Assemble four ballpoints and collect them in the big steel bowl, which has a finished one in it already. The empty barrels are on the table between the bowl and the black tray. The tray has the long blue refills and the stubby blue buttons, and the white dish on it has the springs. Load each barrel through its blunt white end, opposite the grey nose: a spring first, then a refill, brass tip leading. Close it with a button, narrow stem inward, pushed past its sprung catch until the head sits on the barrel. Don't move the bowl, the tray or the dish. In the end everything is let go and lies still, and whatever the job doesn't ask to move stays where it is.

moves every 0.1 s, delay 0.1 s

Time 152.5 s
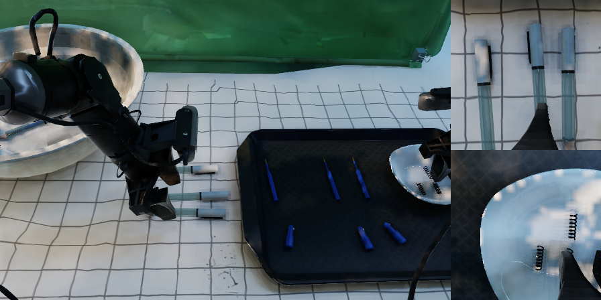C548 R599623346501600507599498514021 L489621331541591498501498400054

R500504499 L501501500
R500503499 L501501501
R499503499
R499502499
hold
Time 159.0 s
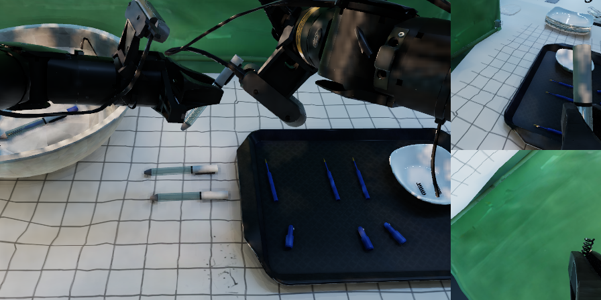C548 R524560358493537593420442517005 L504581350589532533539489408013

R480467501512496500496 L500483501504500498490
R487481499508498501496 L500488501503500498490
R493491497505500501496 L500492501
R495496497503500502496 L500495500
R497499497503501502496 L500497500
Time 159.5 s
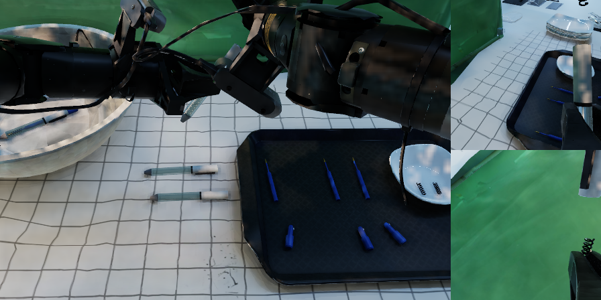C548 R517557358488530595419442508005 L504578350589530535539491408013

R499499497503501502496
R499497497502501502496
R500496497
R500496497
R500496498502501501496
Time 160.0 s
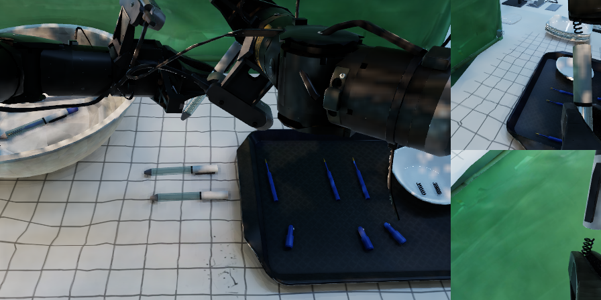C548 R515561357488530595419442508005 L504577350589529535539491408013

R501493498503501501496
R502491499503502501496
R503489499503502502496
R503488499502501502496
R504488500502501502496
